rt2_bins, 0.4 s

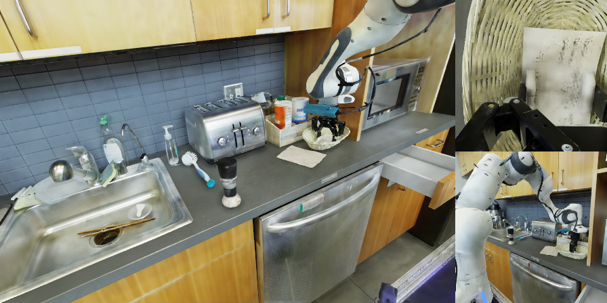R 601 -172 15, -2 0 -100, 99 17 -2, 68. Camera -13 612 450, 81 -38 -44, -47 -88 -10

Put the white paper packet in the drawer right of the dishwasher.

0 124 128 168 128 128 128 176
